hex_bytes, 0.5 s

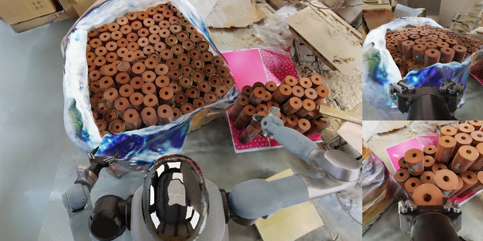R 489 1237 488, 18 87 47, 93 1 -37, 78. L -363 1083 265, 17 58 80, 98 -2 -19, 104. Camera 1653, 0 93 36, 100 0 0

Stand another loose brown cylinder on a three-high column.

7A38148AA800800800A4A800800800800800800000
